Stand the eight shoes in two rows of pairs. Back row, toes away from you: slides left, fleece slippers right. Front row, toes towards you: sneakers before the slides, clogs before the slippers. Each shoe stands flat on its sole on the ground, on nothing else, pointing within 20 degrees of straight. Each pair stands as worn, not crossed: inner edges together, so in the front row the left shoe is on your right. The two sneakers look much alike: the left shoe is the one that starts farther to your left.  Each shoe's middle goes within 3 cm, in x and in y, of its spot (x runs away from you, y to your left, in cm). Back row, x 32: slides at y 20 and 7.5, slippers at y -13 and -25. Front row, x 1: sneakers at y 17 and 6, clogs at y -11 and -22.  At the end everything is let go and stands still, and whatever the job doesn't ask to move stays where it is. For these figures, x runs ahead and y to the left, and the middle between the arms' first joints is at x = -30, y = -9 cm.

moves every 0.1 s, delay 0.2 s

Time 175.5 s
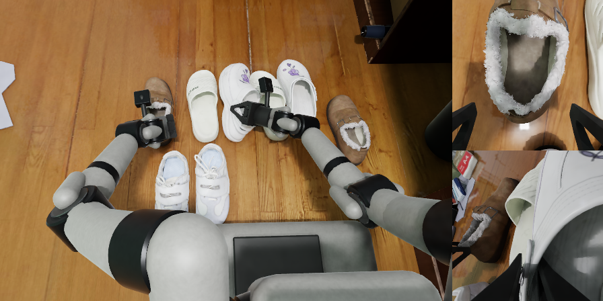C568 R507724374424544548562572532014e571653283 L448728358498586550598493516089e444631271

R499499500500500500487
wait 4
R501493499
R501485498
R499468495501496499490
R498457493502493498490
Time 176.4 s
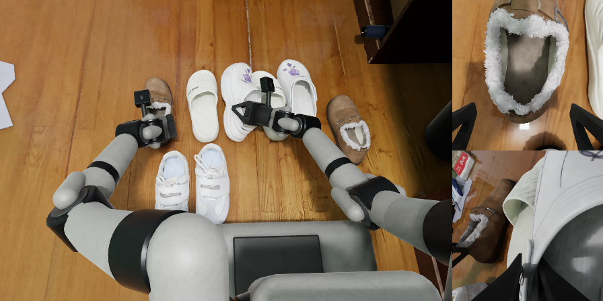C568 R508723374425545549563571531014e573653282 L448728358498586550598493516089e444631271

R499457493504482494490
R503467491504473489490
R510474490505468488490
R516479491506469489490
